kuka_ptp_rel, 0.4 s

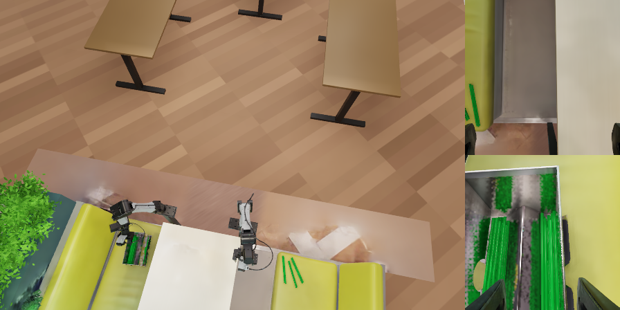R joints -54 125 41 16 -40 -52, 282 -518 190, 69 14 -71, 13 -99 -7, 51. L joints 13 77 99 -85 6 12, 272 356 587, 47 1 -88, 0 -100 -1, 98. Camera 407 311 2421, -41 -8 -91, -19 98 0

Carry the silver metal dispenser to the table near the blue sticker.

R: PTP_REL {A1 1.13, A2 8.93, A3 2.09, A4 8.00, A5 0.74, A6 1.52}
R: GRIP(50.6)
